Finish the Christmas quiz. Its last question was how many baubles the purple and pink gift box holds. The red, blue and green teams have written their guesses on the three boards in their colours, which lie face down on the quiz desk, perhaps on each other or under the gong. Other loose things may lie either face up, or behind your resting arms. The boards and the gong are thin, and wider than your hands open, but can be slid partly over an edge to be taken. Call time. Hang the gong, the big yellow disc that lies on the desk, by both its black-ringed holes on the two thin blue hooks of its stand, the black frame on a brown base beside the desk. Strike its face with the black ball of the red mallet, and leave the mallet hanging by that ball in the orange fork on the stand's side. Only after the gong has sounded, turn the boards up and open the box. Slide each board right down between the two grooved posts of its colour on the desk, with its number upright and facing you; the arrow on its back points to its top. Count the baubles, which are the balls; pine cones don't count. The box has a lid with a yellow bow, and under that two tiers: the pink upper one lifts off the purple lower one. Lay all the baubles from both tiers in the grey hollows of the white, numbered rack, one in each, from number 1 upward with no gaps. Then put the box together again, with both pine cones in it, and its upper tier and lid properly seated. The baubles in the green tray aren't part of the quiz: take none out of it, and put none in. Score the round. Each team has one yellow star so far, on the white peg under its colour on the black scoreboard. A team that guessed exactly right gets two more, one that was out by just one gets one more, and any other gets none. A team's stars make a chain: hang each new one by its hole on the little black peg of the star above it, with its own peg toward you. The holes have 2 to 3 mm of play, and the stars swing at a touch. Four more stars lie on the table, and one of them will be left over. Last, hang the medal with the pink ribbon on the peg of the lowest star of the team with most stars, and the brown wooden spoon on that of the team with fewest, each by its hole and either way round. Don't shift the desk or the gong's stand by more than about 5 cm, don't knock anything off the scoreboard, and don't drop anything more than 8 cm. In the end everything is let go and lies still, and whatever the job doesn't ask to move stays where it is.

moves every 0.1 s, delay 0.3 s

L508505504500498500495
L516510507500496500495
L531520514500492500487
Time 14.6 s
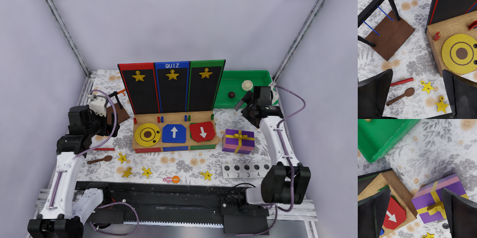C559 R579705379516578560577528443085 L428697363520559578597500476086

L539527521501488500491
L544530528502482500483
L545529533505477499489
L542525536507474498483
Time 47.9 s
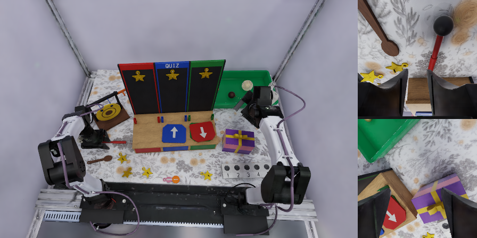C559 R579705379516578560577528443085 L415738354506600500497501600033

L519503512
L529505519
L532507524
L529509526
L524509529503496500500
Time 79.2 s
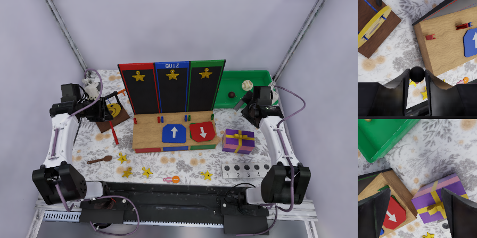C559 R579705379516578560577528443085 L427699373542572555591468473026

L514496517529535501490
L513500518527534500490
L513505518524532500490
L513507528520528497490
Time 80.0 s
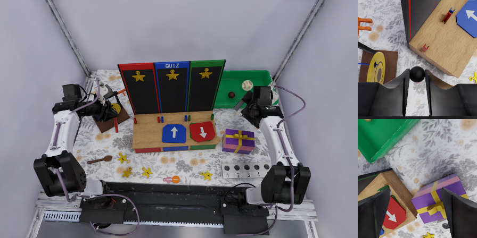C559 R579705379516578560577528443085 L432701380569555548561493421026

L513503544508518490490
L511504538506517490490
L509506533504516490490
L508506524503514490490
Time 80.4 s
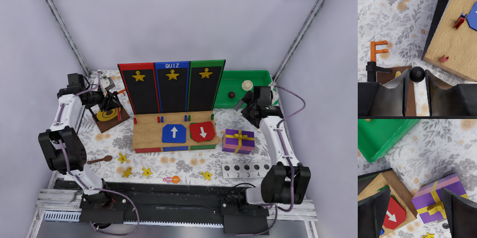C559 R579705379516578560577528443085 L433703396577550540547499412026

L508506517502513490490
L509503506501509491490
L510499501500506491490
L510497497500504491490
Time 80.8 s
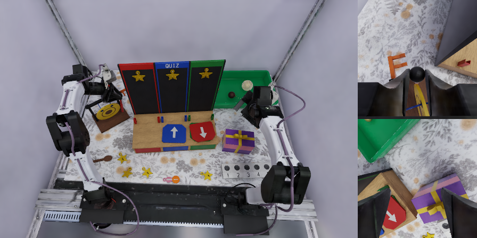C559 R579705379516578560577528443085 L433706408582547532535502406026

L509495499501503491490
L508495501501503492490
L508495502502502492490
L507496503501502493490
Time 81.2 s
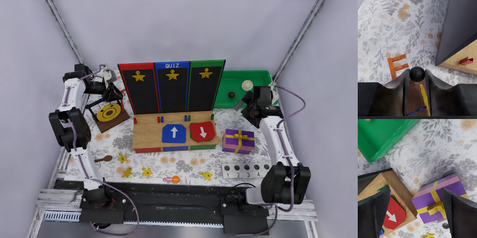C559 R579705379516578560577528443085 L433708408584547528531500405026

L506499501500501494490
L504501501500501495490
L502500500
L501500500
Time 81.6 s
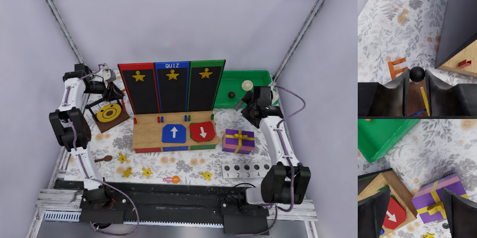C559 R579705379516578560577528443085 L434706409586543527530501404026

hold
hold
L499502500
L499502500
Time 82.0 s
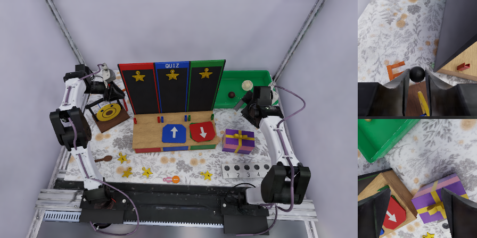C559 R579705379516578560577528443085 L436706409588539526529499404026

L499502500
L499502499
L499502499
hold
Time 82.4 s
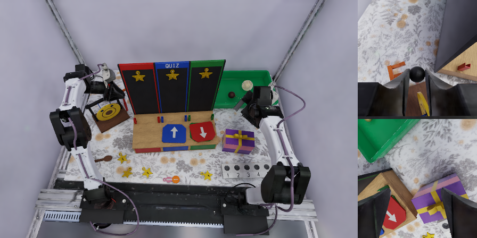C559 R579705379516578560577528443085 L436706409588539526529500404026

hold
hold
hold
hold
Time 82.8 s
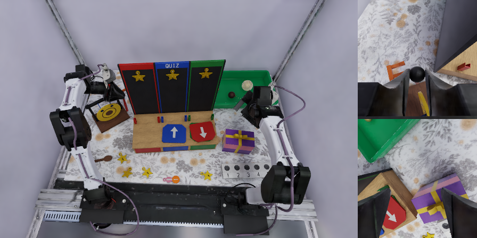C559 R579705379516578560577528443085 L436707409588539526529499404026

hold
hold
hold
hold
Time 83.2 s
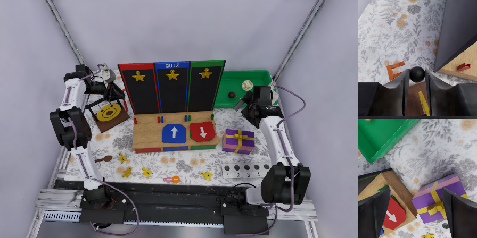C559 R579705379516578560577528443085 L436707409588539526529499404026

hold
L503500503
L506501505
L509501508
L511502510
L512503510
L511504511
L507504509498498501490
L503505507497498501490
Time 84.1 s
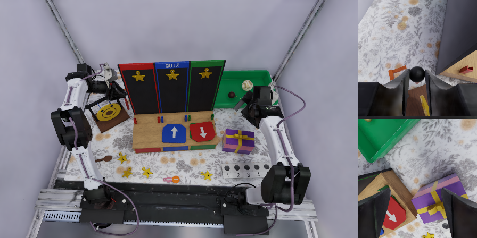C559 R579705379516578560577528443085 L439706411589539526528501404026

L501505505497498501490
L499505504497499501490
L499505504
L499505504
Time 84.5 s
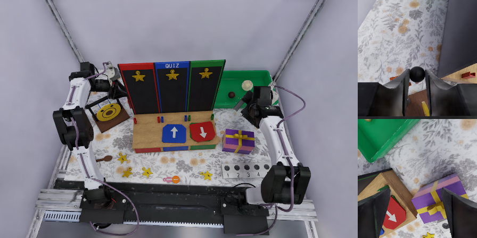C559 R579705379516578560577528443085 L440706412589538526528501404026

L500502502
L500498501
L501496500
L501496500
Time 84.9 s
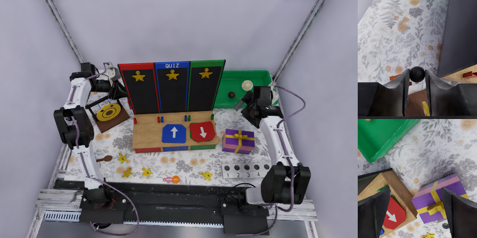C559 R579705379516578560577528443085 L440708413588539526528499404026

L501498500
hold
hold
hold
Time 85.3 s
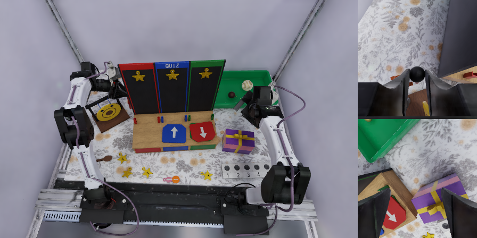C559 R579705379516578560577528443085 L440708413588540526529499404026

hold
L498499503
L495499506
L493499509
L491502509
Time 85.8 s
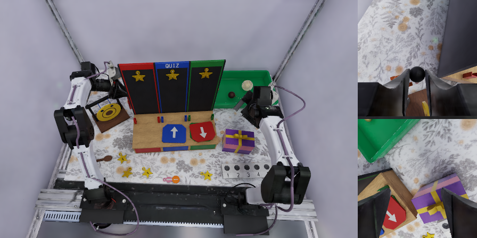C559 R579705379516578560577528443085 L440707413588540526529499404026

L491504507
L491503507
L489503509
L487502511504500501490
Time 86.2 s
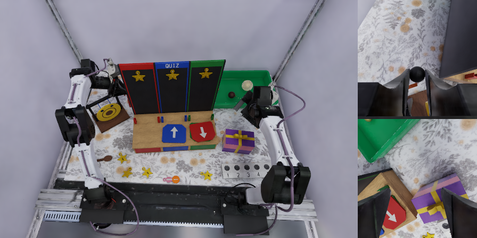C559 R579705379516578560577528443085 L440706415588540525529498404026

L487502511506500501490
L487502510507500501490
L488502510508500501490
L488502510508500501490
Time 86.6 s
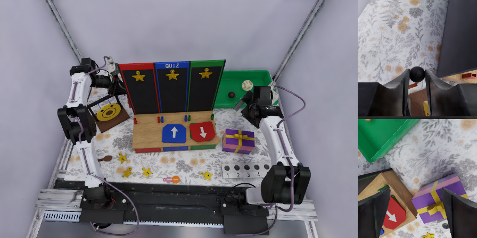C559 R579705379516578560577528443085 L440706416588541523528492404026

L488502510508500501490
L488502510508500501490
L488502510508500502490
L489502510507499502490
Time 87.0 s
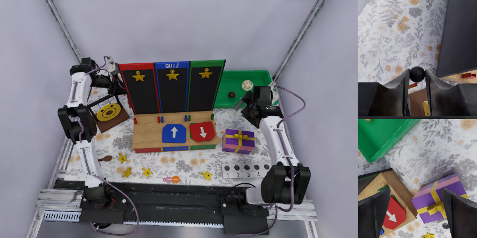C559 R579705379516578560577528443085 L440706416589541522528492404026

L494501508506500502490
L503500499
L507500494496501500490
L507500494496501500490
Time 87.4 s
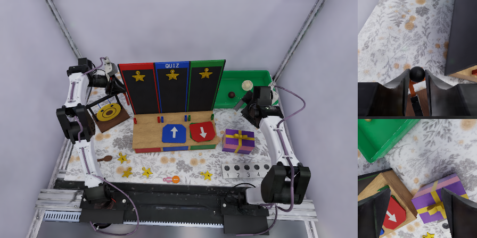C559 R579705379516578560577528443085 L435707419588539527529501404026

L506500494496500500490
L504500495496500499490
L504500495496500499490
L503500495496500499490
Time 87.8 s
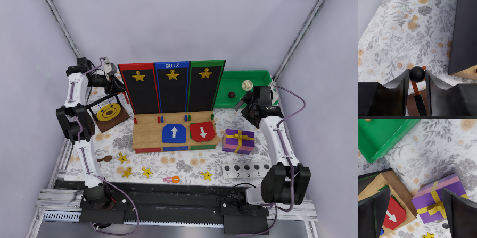C559 R579705379516578560577528443085 L435707420588539527529503404026

L503500496497500499490
L502499497
L501499498
hold
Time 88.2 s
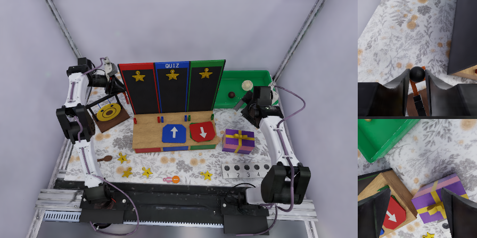C559 R579705379516578560577528443085 L436707419588540526528501404026

hold
L500501499
L500504499
L500506499
L500508499
L500507499
L499504500
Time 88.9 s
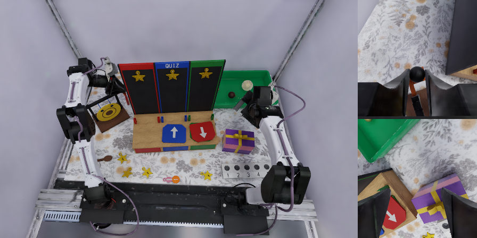C559 R579705379516578560577528443085 L436707419588540526528500404026

hold
hold
hold
L499501500501499500515
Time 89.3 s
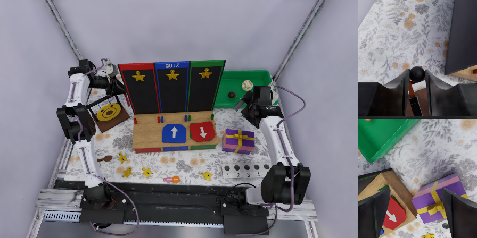C559 R579705379516578560577528443085 L436709418588540525528498404026

L499500500501499500515
L499497501502500500515
L498497501
L499497501
L499497501
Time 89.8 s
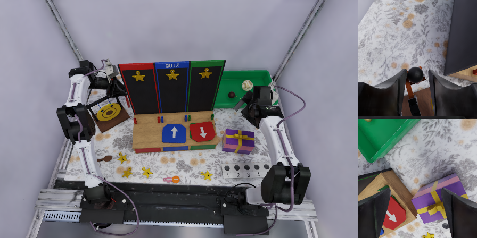C559 R579705379516578560577528443085 L436710418588539525529497404040

L500497501
L499497501
L499497501
L499497501
L500497501
L500497501
L500497501
L499497501
L500497500
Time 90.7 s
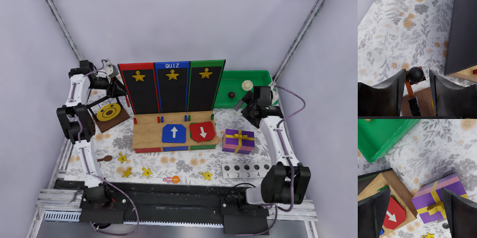C559 R579705379516578560577528443085 L436710418588539525528498404040

L500497500
L501498499
L501498499
L501498499
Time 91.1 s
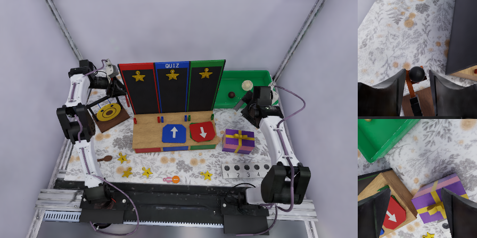C559 R579705379516578560577528443085 L436710419588540526528499404040

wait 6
R495501497501494498500 L499491499
R491503493502488496500 L496482498
R483505488503478492489 L493471494
R476505485505469490489 L490469489
R470502488507462488484 L486475477495499498500
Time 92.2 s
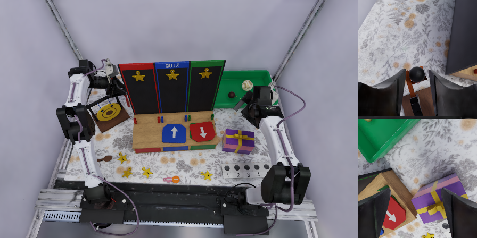C559 R579706378515579560578527444085 L436707418588540526528500404040

R469502492509459488491 L484480468493498498500
R469503496509457487486 L485490459490490497500
R469504497509456487492 L488489453491483498500
R468503499509456486487 L490486448493473500500
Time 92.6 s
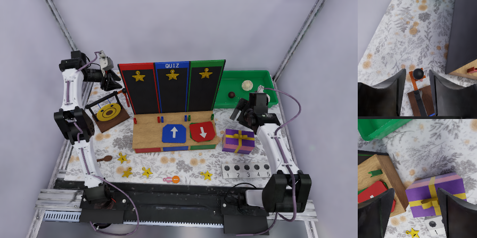C559 R573708373506577563592521466070 L433694417587540528528507404040

R467502499509455487492 L485478457499465504500
R466502501510455487487 L480483463498460506500
R466503502509455487492 L475490468496456505500
R465505503509455487487 L472496470493454503500
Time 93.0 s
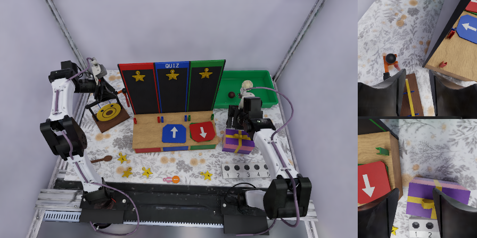C559 R564711372488575566599507509052 L431688394581543539545496411040

R464507504508455487491 L471501468491452501500
R462508507507455487486 L470500465490451501500
R462505509508455488492 L470500462490450501500
R460500513509455488487 L471501460489451501500
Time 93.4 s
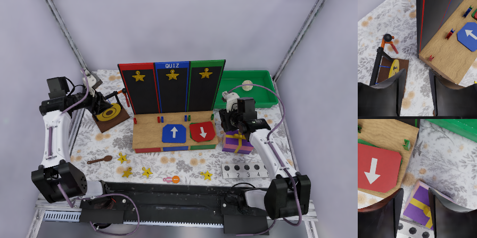C559 R556712372474573563590495543040 L428681379562546563571500430040

R460499512509455489492 L471505457488451499500
R459500511508455488486 L473510461487455498500
R459504509506455488492 L472514466487458498500
R458505508505455488488 L475515477487465498500
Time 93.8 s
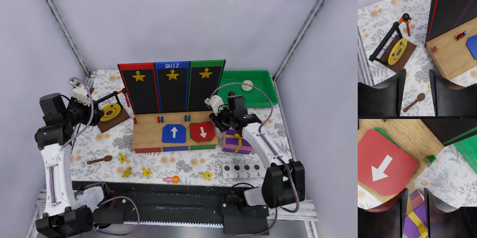C559 R546715375461576553564481574025 L423674364530548582593502464040

R458505508504455488494 L477512485490471499500
R462505505503460489494 L480508496493479500500
R467505503502464491500 L483505503496484500500
R476505499500472493494 L486503508498489501500
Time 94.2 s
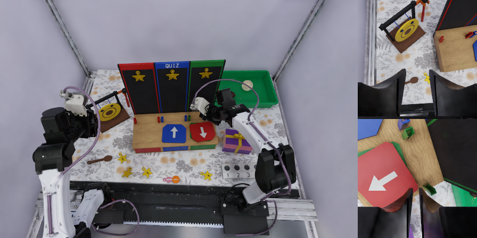C559 R535716381453579540527470592010 L419674351506553584600500493040

R482504497499478495500 L489500510499492501500
R488503494498485498500 L491499511500494501500
R492502492497490500500 L492499512500494500500
R494501491496493501500 L493498511501495500500
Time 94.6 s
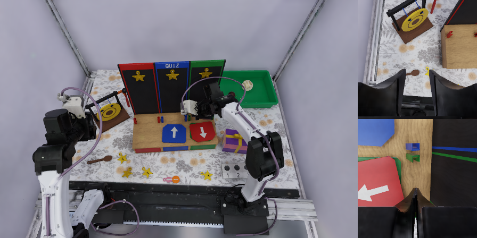C559 R526717386451583527492464593000 L417676348496558581600500504040

R494501493496495502500 L495499510501497500500
R493501493496496502500 L497498508
R493501494496497502500 L499497505
R494501494497497502500 L500497502
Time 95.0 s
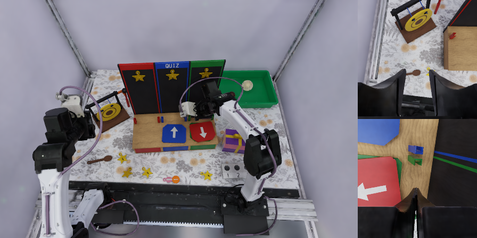C559 R526717386452584525485464592000 L415676349493559581600500509040

R496501495498498502500 L500498501
R498500497
R499500498
hold
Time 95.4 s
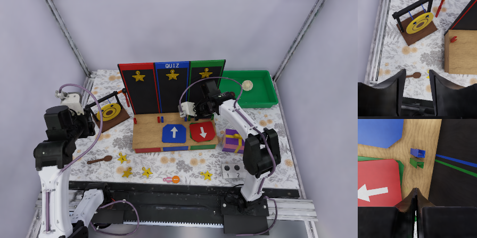C559 R524718385450584522484466593000 L415676351492558581600500510040

hold
hold
hold
hold
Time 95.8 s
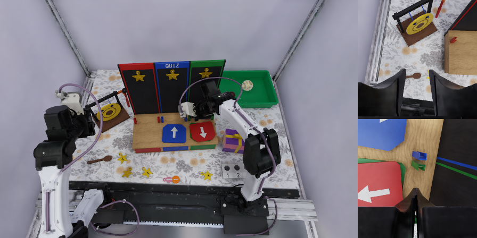C559 R524718384449583521483467593000 L415676351492557582600500510040

R506508502
R512516503
R512523503
R511525505
R507521508
R504519509
R503515508
R503511508
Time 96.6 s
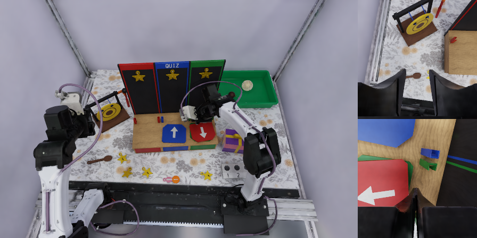C559 R526723382450584518482469593000 L415676351492557582600500510040

R504507503
R505505497
R506506496
R505501499
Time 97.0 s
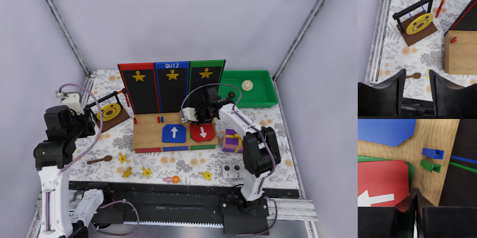C559 R525726383449584520482467593000 L415676351492557582600500510040

R504496501
R504496500
R504496500
R504496500
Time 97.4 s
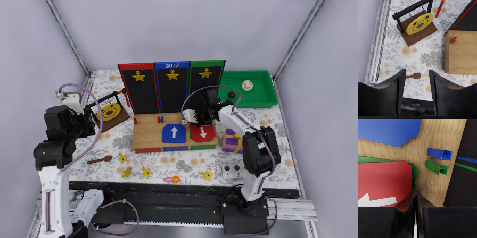C559 R526729382449584519481468593000 L415676351492557582600500510040

R504495500
R504496501
R502497502
hold
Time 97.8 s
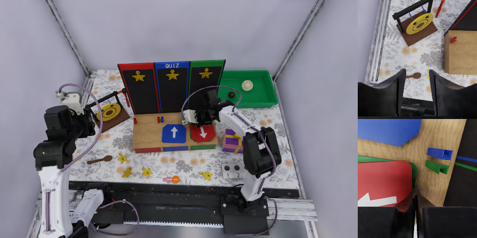C559 R526729382449584520482467593000 L415676351492557581600500510040

hold
hold
hold
R502499496500501499500
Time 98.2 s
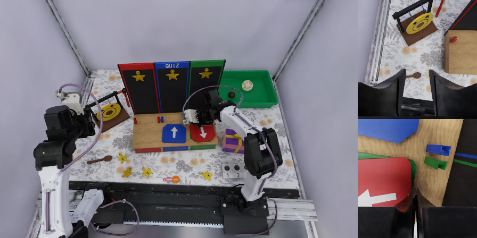C559 R527728382449584520482467593000 L415676351492558581600500510040

R505499492500502499500
R507499488500504499500
R508499486500505499500
R506500491500505499500
R503501497500504499500
R502502501500503498500
R501503502
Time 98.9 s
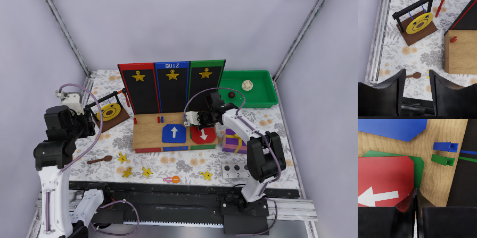C559 R529727377449583521485467593000 L415676351492558581600500509040

R501503502
R502503502
R501503502
R501503502
